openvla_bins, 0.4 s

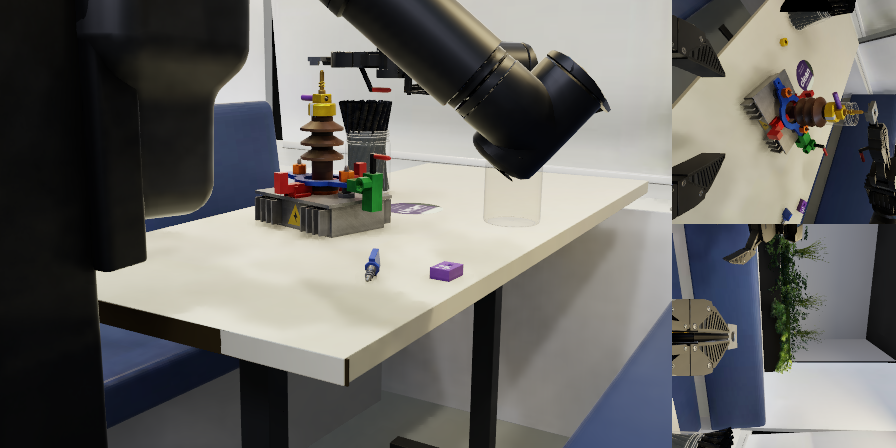R 7 -277 1333, -67 -16 73, 74 -14 65, 8. L -310 -191 1364, 79 59 18, 7 20 -98, 84. Camera 297, 0 -98 -21

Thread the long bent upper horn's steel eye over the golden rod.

129 134 129 129 128 128 0 128 128 128 128 128 128 202
